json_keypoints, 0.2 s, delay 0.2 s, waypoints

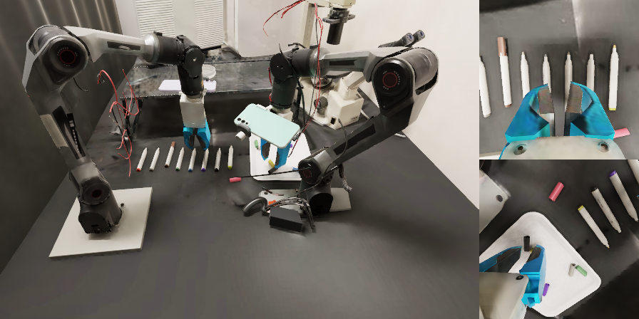R 141 -184 43, 9 5 -99, 80 60 10, 26. L 221 31 58, 22 -2 -97, -14 -99 -2, 27. Camera -499 -22 569, 78 -8 -62, -11 -99 -1
{"right": {"points": [129.9, -190.5, 162.2, 122.1, -197.7, 40.4, 159.1, -170.1, 45.2]}, "left": {"points": [193.9, 33.4, 175.1, 217.2, 8.1, 57.7, 223.9, 54.8, 58.4]}}

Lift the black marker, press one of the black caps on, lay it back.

{"right": {"points": [131.1, -190.3, 162.4, 122.3, -198.0, 40.7, 159.2, -170.0, 45.2]}, "left": {"points": [180.2, -18.5, 155.9, 203.7, -44.2, 38.6, 210.5, 2.8, 39.3]}}
